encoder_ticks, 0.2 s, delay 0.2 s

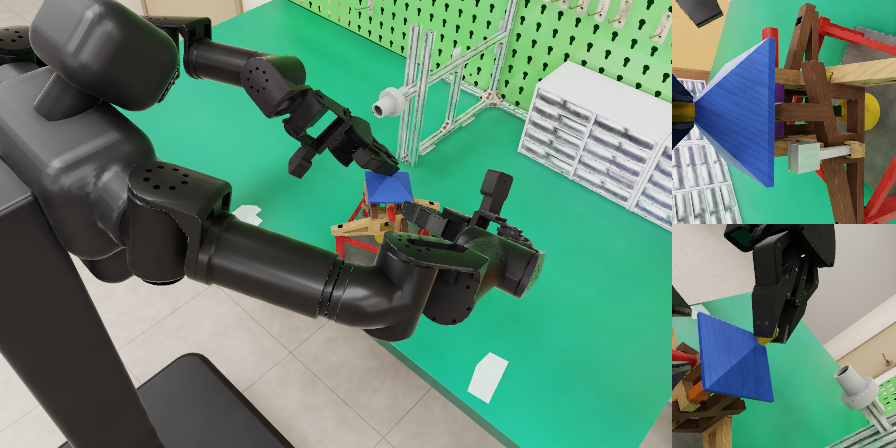R joints -74 -61 102 -70 -89 13 68, 495 -254 226, 11 96 -27, 77 -26 -59, 33. L joints -72 14 -81 -87 -83 -37 -39, 536 -153 253, 57 -50 -65, 66 75 0, 13. Camera -202 -740 1057, 49 49 -72, 72 -70 1
1209,1358,3208,1254,1032,2200,2823,33,1226,2210,1132,1055,1107,1628,1599,13

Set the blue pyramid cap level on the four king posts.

1209,1358,3208,1254,1032,2200,2823,34,1230,2206,1127,1063,1099,1632,1606,0
